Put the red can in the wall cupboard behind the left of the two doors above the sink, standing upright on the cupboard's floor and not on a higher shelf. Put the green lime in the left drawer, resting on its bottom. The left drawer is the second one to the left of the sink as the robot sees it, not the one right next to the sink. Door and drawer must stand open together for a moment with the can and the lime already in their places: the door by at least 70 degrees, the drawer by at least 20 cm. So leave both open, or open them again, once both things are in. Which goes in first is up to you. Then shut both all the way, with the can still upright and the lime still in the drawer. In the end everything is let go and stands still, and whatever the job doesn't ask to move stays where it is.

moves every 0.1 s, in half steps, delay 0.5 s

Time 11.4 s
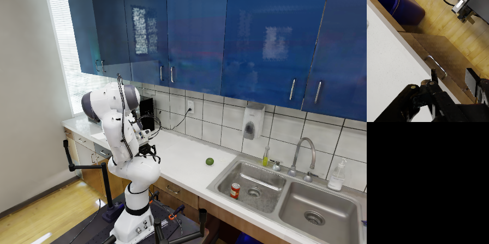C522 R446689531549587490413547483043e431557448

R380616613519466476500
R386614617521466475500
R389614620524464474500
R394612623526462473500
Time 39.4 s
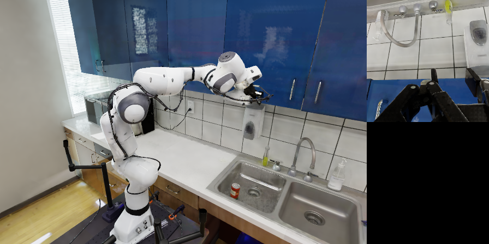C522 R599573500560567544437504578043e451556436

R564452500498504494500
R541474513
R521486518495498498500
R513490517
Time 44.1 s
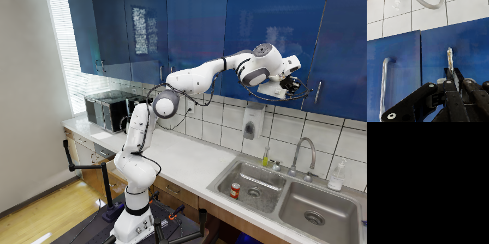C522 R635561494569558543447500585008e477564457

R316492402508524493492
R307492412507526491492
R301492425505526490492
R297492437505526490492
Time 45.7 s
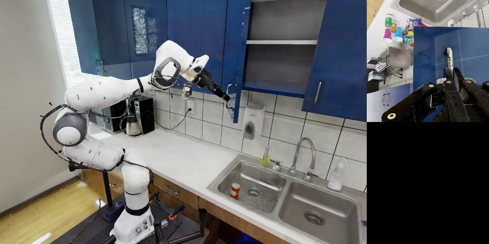C522 R541561462579561498502501600008e393576423

R349494603504522492492
R357494609504522494492
R384496601503520497492
R405496589503518497492
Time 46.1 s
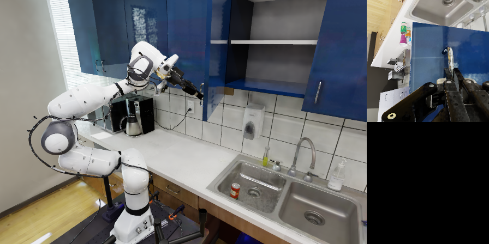C522 R514560472580559486515502599008e380588426

R438496562504514499492
R462496540504510500492
R481496518504508500492
R491496505505504502492
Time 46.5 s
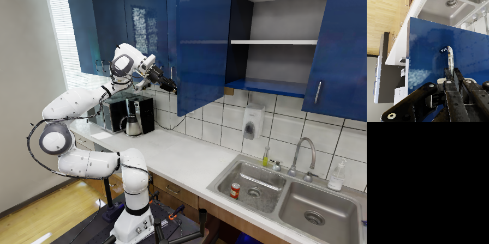C522 R492560488580556478525502597008e374594432

R496496500
R497496499
R497496499
R497496499
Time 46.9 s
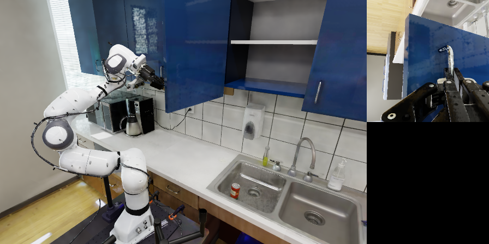C522 R484560497579555474530502595008e372596438

R497496499
R499496498
R499496496
R499496496
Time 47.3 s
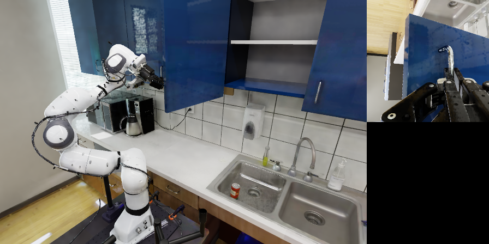C522 R483560497579555474530502595008e373595439

R499496496
R499496496
R499496496501500497521
R499496496501500497521
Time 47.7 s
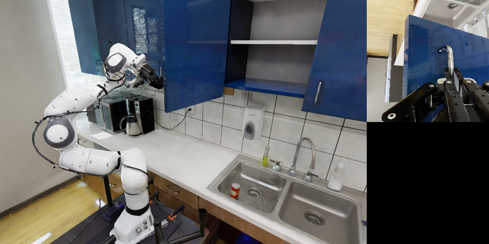C522 R483560497578557474531501595008e373594439

R499496496499500498520
R501502497497500499511
R501508497
R504510499
R503510497
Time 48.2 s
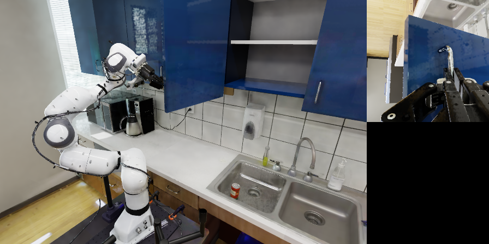C522 R483559497578557474531500595018e373594439

R503510497
R503510497
R503510497
R503510497
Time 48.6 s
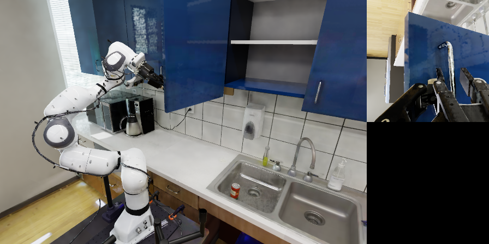C522 R483559497579557475531499595029e373594439

R503510497
R484498504
R466482511
R442464517
R427450521
R426454502503498503500
R432464483508496505500
R438488436518492513500
R438508395529484519500
R447530362532474522500
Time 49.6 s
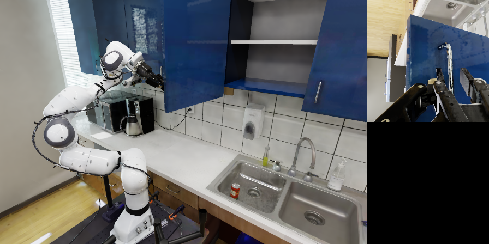C522 R477556498579556474531500595029e373594439

R455546346534466523500
R497568348527450522500
R532582358520438520500
R576592378513426517500
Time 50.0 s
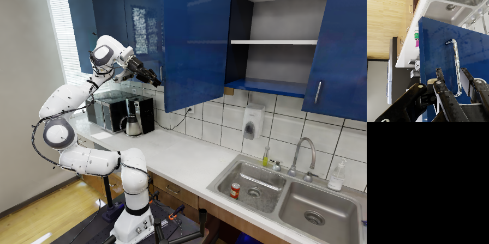C522 R468552492577560478531494595029e373596433

R607592398506416511500
R633590423502414506500e592562346
R647588443499414503500e604544365
R653586475499422503500
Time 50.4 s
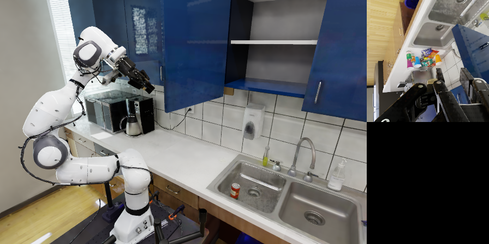C522 R466556467569572502515482597029e376603413

R655584498498430505500
R653582522498444507500
R654580536497452510500e599438467
R654578552497462514500e600414486
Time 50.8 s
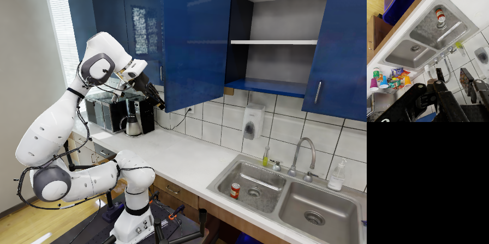C522 R484569451555578530478479595029e388610391

R656576557495468515500
R657574565496474517500
R658570569496478517500
R659566573496480517500
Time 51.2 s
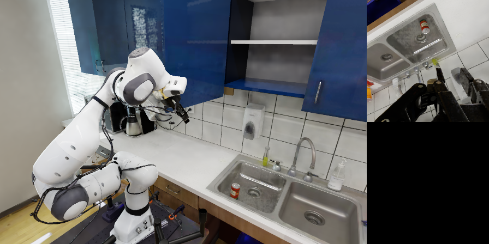C522 R508583452537581546451475583029e405607378

R661564577494484517500
R660562579494486519500
R658562582494488519500
R655566585495492521540e659410612
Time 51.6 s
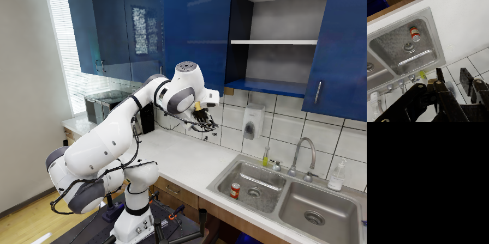C522 R529597462521584550442470576029e423595377

R652570587496496525540e656422628
R647578584495502527540
R643584581494508530540
R634594578495514534537
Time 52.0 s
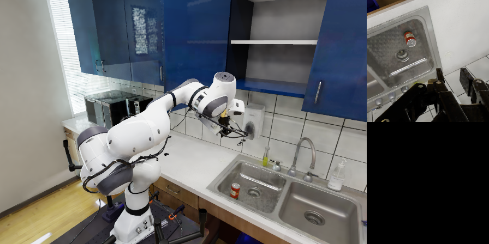C522 R550610474507587548440465572029e446582384

R624600575495518538528
R607612571495526544518
R594622570495532555510
R578636567496542563500
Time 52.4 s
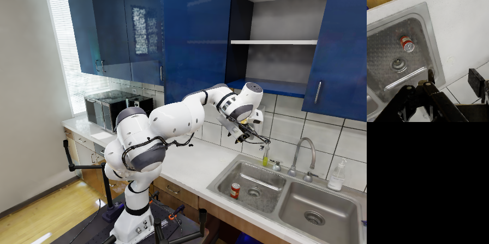C522 R569626489491588546447457573060e470575399

R570652568499548571500
R560668565498554575500
R553676561496560581500
R542676557494564581500
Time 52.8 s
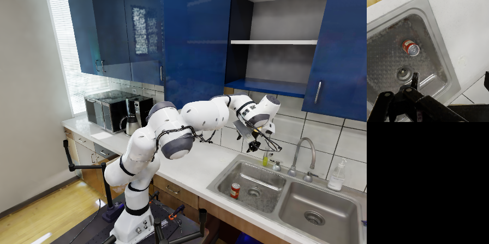C522 R585644500480589541463455581087e492579416

R537674553494568581500
R528670547491570580500
R522666541489570579500
R513660536488570577500
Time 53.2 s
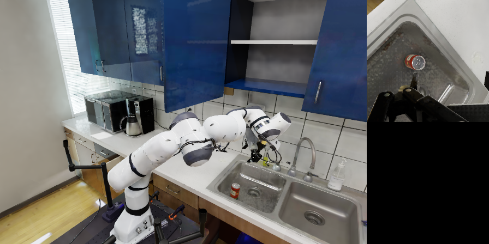C522 R592667508462582542500455589087e510596427

R510658533487568573500
R505630526491558561500
R507604519492548548500
R511560513497532531500
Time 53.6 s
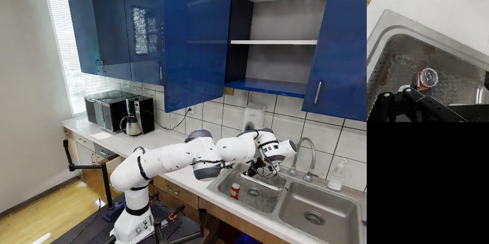C522 R594694515448569551544470585087e521618435

R519528510498522518500
R520508508501514508500
R516500509500510504500
R513500506501508504500
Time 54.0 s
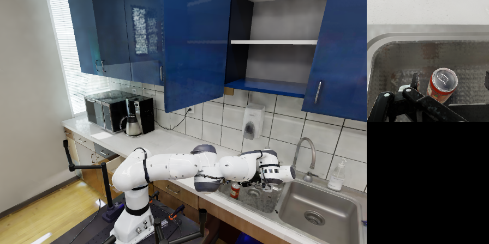C522 R592716519444556561571495570087e524636439

R508502505501508504500
R508502504501506504500
R508502504501506504500
R502526512501506504500
